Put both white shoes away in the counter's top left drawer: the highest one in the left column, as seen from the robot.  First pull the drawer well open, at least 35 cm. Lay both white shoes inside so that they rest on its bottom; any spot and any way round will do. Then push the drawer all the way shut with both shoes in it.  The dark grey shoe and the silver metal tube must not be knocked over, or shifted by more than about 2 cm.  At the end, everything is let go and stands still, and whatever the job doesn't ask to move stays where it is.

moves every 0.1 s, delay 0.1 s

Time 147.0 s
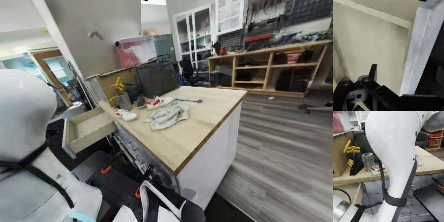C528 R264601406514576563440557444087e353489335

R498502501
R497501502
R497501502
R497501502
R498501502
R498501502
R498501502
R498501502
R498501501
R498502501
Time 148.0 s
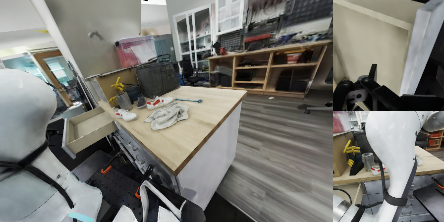C528 R264601406514576563440557445087e353489335

R498502500
R498502500
R499502500
R499502500
hold
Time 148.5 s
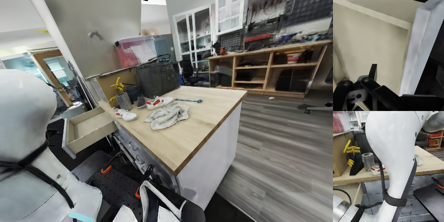C528 R264601406514576563439557444087e353490335

hold
hold
hold
hold
R513486504498506501460
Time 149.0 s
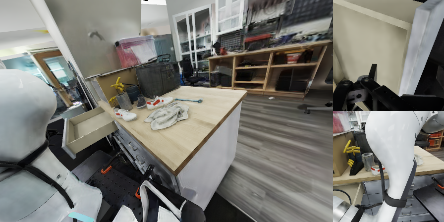C528 R264601406514576563439557444086e354490336

R527473507495511502460
R544458510492518503460
R558444512490522504460
R567437509490524504464
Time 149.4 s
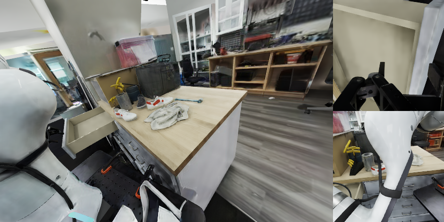C528 R271593412519582554428549451053e359484338

R556451501493518502473
R558452496493518502482
R561454493493520503491
R567449495492523504500
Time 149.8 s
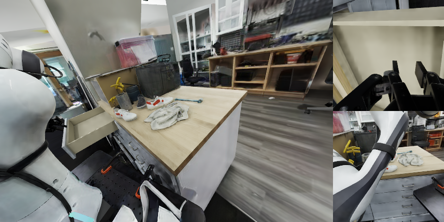C528 R282581415523586545419542459030e368473341

R573443499492525506500
R559455496495519504500
R560455495495520504500
R563458493496522504500
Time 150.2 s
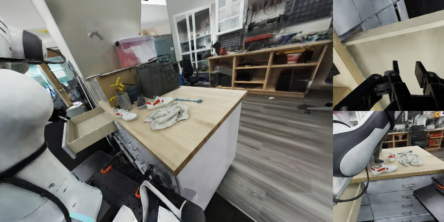C528 R297567419523591534410533473030e379462342

R569455495495525506500
R576453499496527507500
R561464496498520504500e533457476
R562466495499521504500e531458472
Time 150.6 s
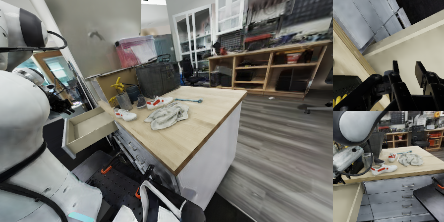C528 R313555423522595523403525492030e388453340

R555473492500519504500
R556475495501520505500
R559476498502520505500
R548482496502516504500
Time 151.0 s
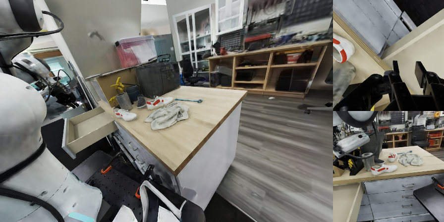C528 R327547425520596518402518509030e396445336

R548485496502516504500
R548486496502517504500
R553485497503519504500
R545488496503515503500
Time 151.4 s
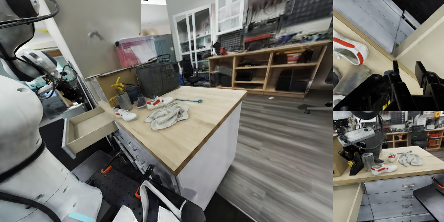C528 R336544427518597517403514521030e401441333

R548489497503516502500
R549490496503517503500
R554490498504519503500
R546492496504515502500
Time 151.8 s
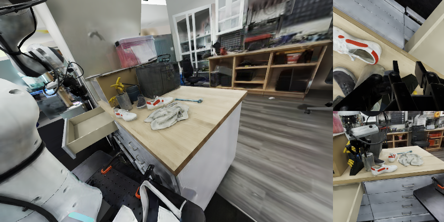C528 R347542430516597516406510534030e405438329

R548493497504516502500
R549495496504516502500
R554496497505518502500
R546497496504515501500
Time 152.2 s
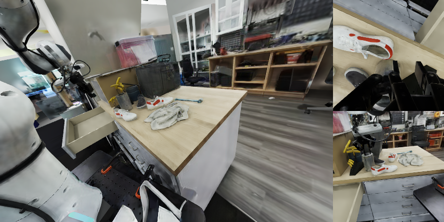C528 R361541434516597518412506547030e409435326

R547499496504515501500
R547500496504516501500
R552502497505518501500
R544501495504515501500
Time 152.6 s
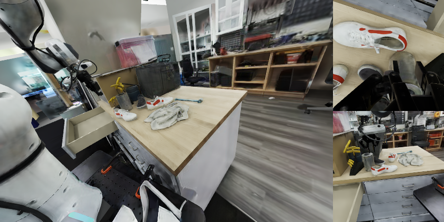C528 R371541436517597519417503556030e411434325

R545501496504515501500
R546501496505515500500
R551501498506517500500
R543501496505514500500
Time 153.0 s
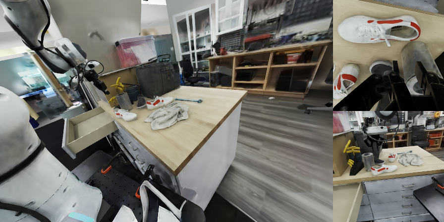C528 R382543439518596520425500566030e413434324

R545501497505514499500
R547502497505515499500
R553502499506516498500
R545501498505513498500
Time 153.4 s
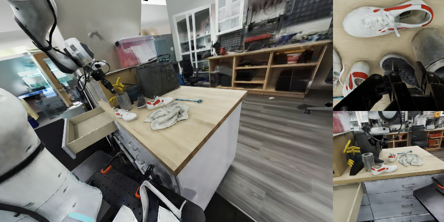C528 R395544442520596521434497575030e415434324

R546503498505513497500
R546504499505514497500
R550506500506516497500
R541506499505513498500
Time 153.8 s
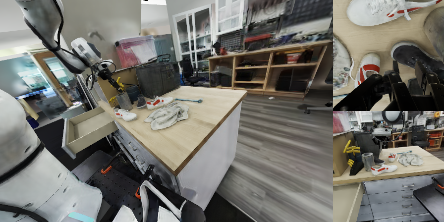C528 R406545443523595522442495582030e417434324

R541509501505513498500
R542512502504514498500
R547515504505515497500
R539513504504512498500
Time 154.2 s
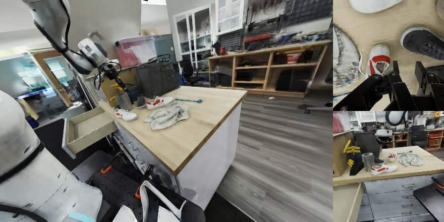C528 R419548445528593522453493588030e419435325

R538513506504512497500
R536512507504512497500
R535511508504512497500
R532510507503511498500
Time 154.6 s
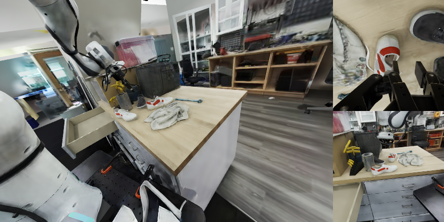C528 R428551446533592522462492592030e421437328

R525508506503509498500
R521506505503507498500
R518505504503507498500
R517505503502506498500
